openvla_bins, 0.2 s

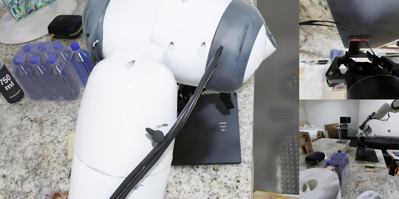R 49 -4 1002, -66 42 62, -14 74 -66, 76. Camera 789, -24 -68 -69

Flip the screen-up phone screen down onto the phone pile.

129 131 131 127 131 126 103
